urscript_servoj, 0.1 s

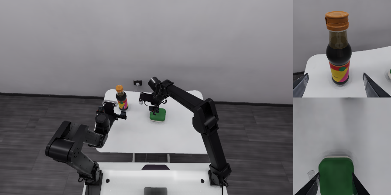R joints 37 132 111 -57 -10 -45, 388 11 111, 4 27 -96, 99 -15 -1, 50. L joints -12 90 14 63 -1 1, 367 223 165, 94 -20 -27, -21 -98 0, 88. Camera -88 48 955, 55 0 -84, 0 -100 1
servoj([0.6400, 2.3082, 1.9418, -0.9902, -0.1741, -0.7817]) # right
rq_move(111) # right
servoj([-0.2159, 1.5731, 0.2465, 1.1020, -0.0146, 0.0124]) # left
rq_move(0) # left

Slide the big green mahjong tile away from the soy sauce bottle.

servoj([0.6902, 2.4653, 2.0855, -0.9920, -0.1604, -0.7334]) # right
rq_move(115) # right
